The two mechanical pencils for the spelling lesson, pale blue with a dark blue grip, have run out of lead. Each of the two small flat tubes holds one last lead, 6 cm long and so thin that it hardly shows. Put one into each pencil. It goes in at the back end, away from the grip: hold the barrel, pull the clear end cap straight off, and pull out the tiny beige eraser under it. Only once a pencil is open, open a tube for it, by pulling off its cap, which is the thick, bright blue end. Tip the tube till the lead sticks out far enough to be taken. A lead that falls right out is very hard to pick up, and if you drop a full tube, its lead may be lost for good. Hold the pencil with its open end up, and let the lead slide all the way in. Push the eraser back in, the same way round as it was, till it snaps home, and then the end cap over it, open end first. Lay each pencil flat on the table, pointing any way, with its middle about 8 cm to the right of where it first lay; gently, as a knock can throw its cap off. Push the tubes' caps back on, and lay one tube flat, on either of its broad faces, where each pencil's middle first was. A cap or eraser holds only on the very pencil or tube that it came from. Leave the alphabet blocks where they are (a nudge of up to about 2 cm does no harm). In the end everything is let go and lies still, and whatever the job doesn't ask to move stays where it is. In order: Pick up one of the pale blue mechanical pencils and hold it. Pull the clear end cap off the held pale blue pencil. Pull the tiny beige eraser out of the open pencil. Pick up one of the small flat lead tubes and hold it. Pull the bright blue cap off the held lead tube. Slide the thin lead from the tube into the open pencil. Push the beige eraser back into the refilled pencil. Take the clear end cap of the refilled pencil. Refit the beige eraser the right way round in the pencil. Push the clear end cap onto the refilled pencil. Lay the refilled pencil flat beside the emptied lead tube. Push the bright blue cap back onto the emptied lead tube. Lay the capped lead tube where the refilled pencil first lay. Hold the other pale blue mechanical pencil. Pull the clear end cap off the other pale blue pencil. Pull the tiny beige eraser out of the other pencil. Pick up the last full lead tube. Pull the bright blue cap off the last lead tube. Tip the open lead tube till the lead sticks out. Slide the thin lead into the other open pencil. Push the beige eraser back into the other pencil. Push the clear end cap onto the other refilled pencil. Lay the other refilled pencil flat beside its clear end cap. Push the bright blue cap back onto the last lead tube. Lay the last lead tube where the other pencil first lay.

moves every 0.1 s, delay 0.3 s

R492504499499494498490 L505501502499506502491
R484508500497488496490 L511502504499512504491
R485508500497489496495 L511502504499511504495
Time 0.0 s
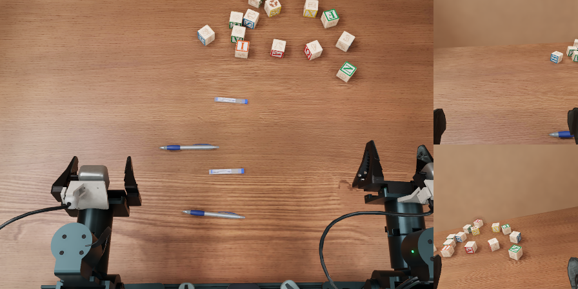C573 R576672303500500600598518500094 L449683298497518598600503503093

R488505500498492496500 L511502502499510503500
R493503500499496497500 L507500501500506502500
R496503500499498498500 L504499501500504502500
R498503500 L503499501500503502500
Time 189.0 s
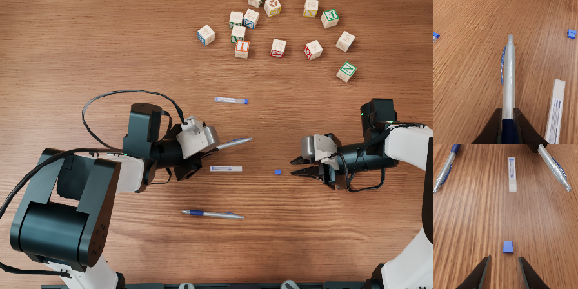C573 R539717303417556498500504600021 L500719315579555528535498406011

R500498504 L501509504
R500499502 L501508503
L501507503
L501506502
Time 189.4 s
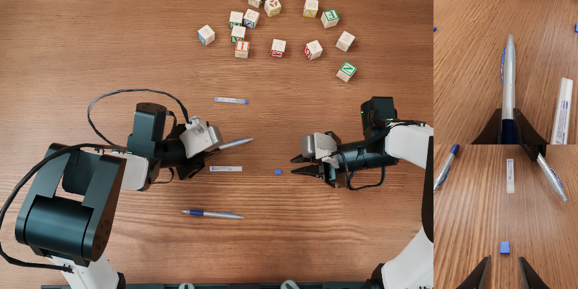C573 R539716304417555498499503600021 L500722315577557528536498407011

L501505502
L501504502
L501504501
L501504501
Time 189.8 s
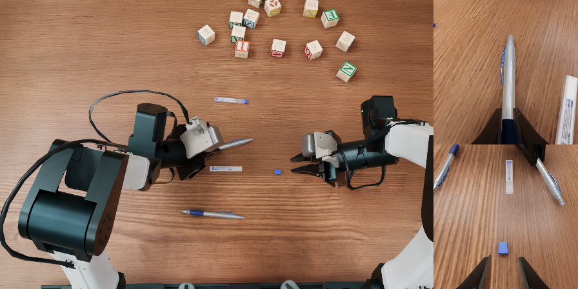C573 R539716304417555498499502600021 L500723316577557529536498407011

L500503501
L500502501
hold
hold
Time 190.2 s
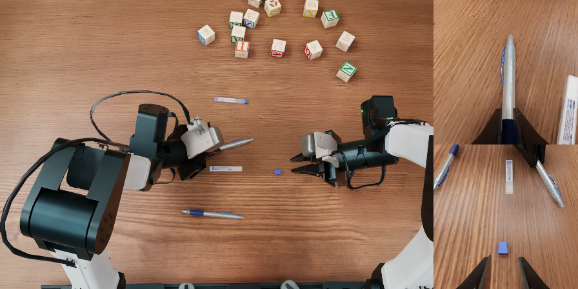C573 R539716304417555498499502600021 L501724316577558529536498407011

hold
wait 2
L499501501500500500514
hold
L499501500500500500496
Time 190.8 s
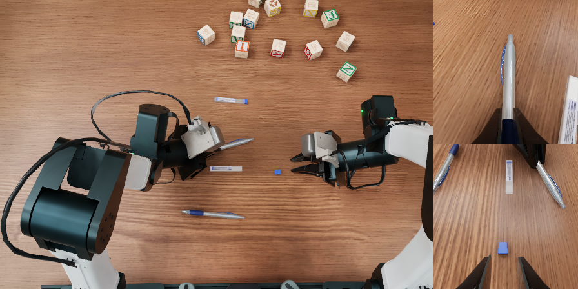C573 R539716304417555498499502600021 L501724316576558529536498407011

L499501499500500500495
L499501499499500500495
L499501498
L499501498
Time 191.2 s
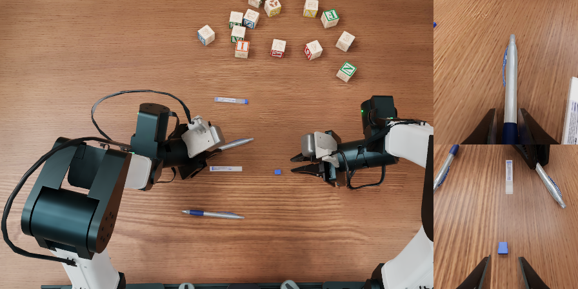C573 R539716304417555498499502600021 L501724316576558529537499407019

L499501498
L499501498
L499501498
L500501498499500500515
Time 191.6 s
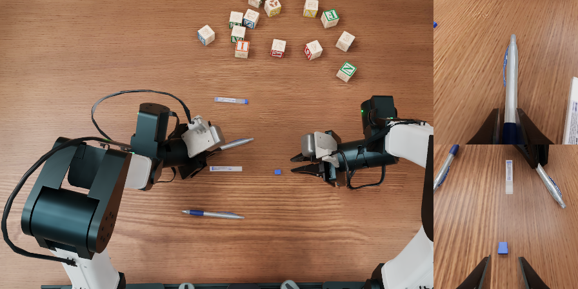C573 R539716304417555498499502600021 L501724317576558530537499407014

L500500498499500500515
L499501499500500500508
hold
hold
hold
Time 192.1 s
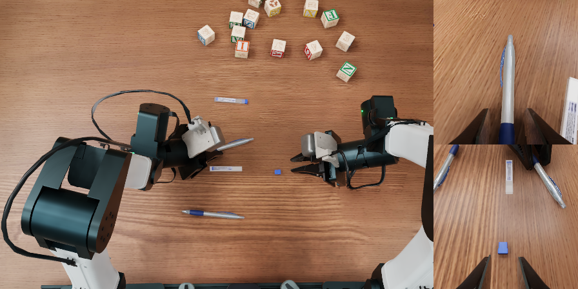C573 R539716304417555498499502600021 L501724316577557529536498407028

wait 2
L500499498499500501500
L500496498
L499488498
L499479500
L500473504
L502467509506500499500
L504469512508500497500
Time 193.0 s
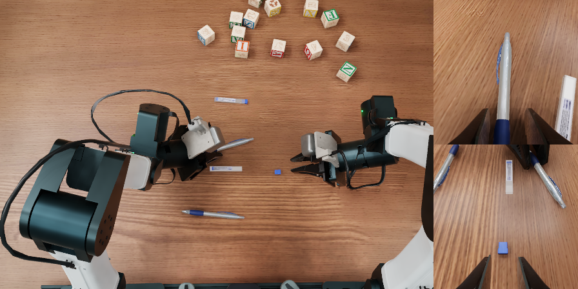C573 R539716304417555498499502600021 L501724314576559527536495407029

L504473513508500497500
L504479512506501497500
L504480511506501497500
L505480511506501497500
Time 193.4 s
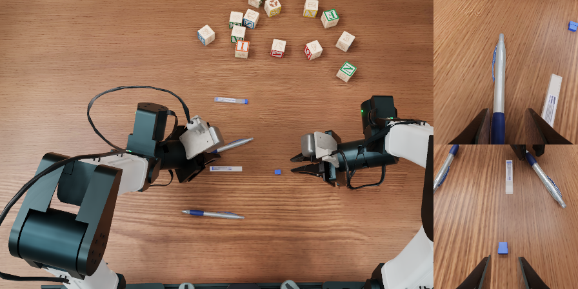C573 R539716304417555498499502600021 L500720313575561526537494407029

L505480510506501497500
L504483509505501497500
L503489505503501498500
L502495501
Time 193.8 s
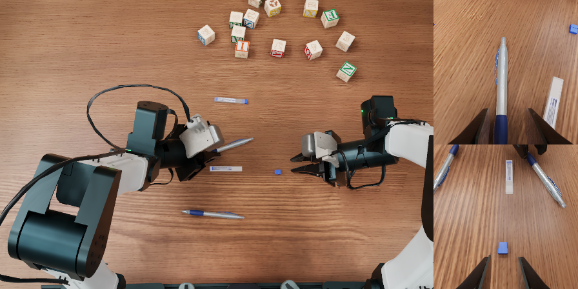C573 R539716304417555498499502600021 L500719314575561527537496407029

L501497499
L501498499
hold
hold
